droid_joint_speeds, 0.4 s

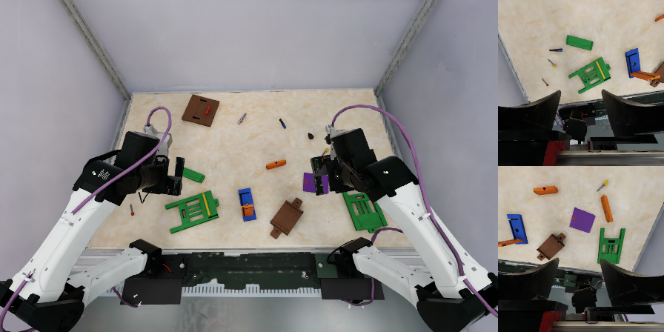R joints 25 56 60 -63 11 12, 201 -241 197, 52 5 -85, 16 -99 4, 88. L joints -24 56 63 -65 -10 -11, 201 242 206, 54 -7 -84, -16 -99 -2, 87. Camera -108 -19 862, 48 3 -88, 0 -100 -3

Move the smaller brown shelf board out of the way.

[-0.04, 0.03, 0.08, -0.20, -0.05, -0.01, 0.00, 0.03, 0.04, 0.10, -0.21, 0.04, 0.01, 0.01]
